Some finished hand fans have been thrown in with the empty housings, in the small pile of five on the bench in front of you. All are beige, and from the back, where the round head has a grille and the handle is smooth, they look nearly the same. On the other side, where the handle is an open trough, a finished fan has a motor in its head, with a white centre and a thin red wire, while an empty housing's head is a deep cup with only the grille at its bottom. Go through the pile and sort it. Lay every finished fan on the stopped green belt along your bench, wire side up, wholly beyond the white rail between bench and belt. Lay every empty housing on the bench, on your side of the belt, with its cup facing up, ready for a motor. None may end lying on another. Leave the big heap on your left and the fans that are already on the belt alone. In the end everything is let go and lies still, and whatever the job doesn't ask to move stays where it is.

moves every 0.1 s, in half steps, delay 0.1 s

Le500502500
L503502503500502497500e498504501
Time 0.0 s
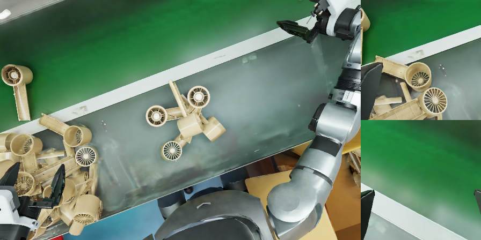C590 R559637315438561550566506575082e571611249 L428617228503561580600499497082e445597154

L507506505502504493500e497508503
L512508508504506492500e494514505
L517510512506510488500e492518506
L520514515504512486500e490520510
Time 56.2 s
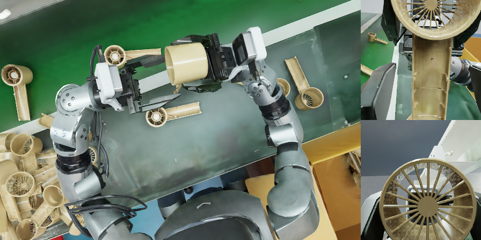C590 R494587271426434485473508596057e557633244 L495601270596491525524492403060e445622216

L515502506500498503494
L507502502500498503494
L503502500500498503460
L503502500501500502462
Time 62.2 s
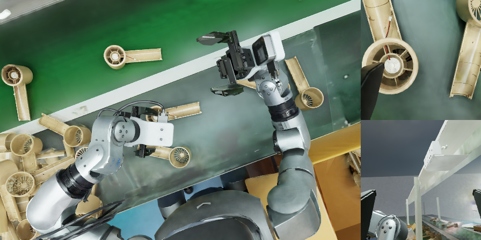C590 R505596273427433485473508596080e562635239 L481653243538592493493495400079e437609209

L486496537497488500500
L489496534500490500500
L489496527500490500500e506486511
L492496525500494500500e506482511
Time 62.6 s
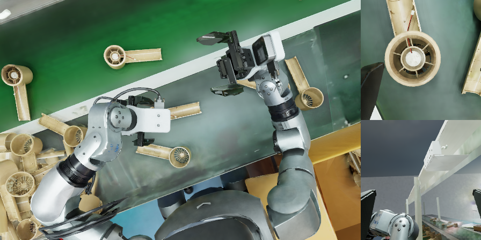C590 R505596273427433485473508596080e562635239 L480652249539592493498493400080e439608212

L492498519497494500500
L491502518497492500500
L494498518500492500500
L495496519500494500500
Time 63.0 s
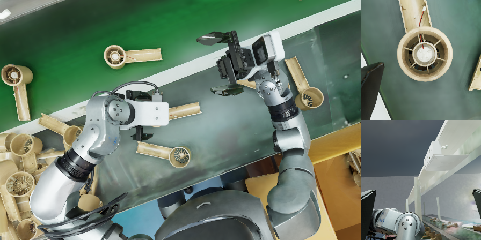C590 R505596273427433485473508596080e562635239 L479652252538592493500493400080e440606214

L497496515
L495498509
L495498507
L497498505
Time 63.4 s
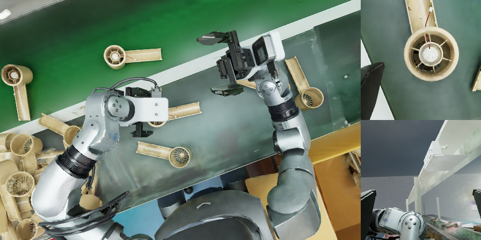C590 R505596273427433485473508596080e562635239 L479652253539592493501492400080e441606215

L497498505
L497498505
L497498505
L497498505
L497498505
L497498505
L497498503
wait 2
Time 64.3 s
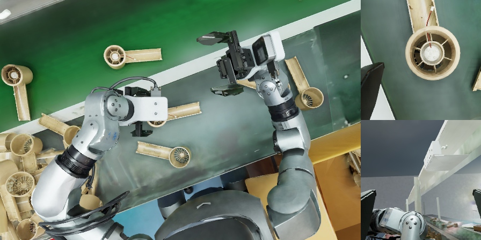C590 R505596273427433485473508596080e562635239 L478652254539592493502492400080e441607215

L498500501502496499500
L498504501502494496500
L499512498504486489500
L502518496505482483500
L503522495507476477500
L506524495507474474500
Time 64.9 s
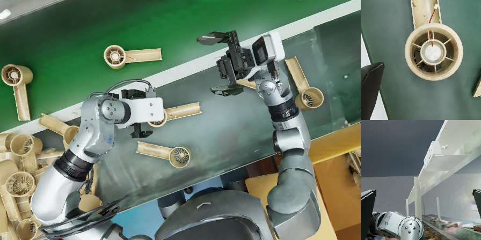C590 R505596273427433485473508596080e562635239 L478654253545589498510493401080e439609212

L509530495508476475500
L516534497508480478500
L520538502507488486500
L519542505505496493500
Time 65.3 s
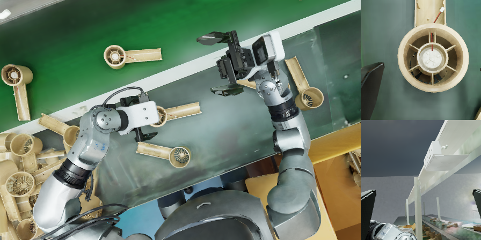C590 R505596273427433485473508596080e562635239 L479661252556583508523493403080e437614207

L517534505
L511530501
L504518499500498500495
L502510499500498500495
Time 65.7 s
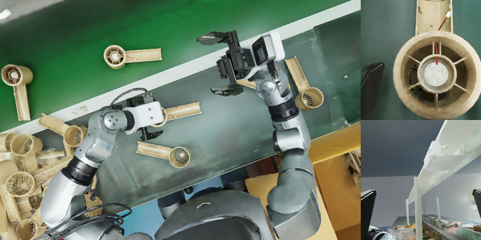C590 R505596273427433485473508596080e562635239 L482666253558581510524495403079e438618207

L500506497500500500460
L500504497500500500462
L500504497498500501475
L500504497498500501480
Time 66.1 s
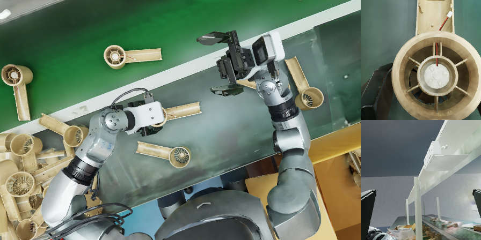C590 R505596273427433485473508596080e562635239 L482666253557581510524495403058e438618207

L500494497498500501480
L499482496500500500480
L502458496
L502438496
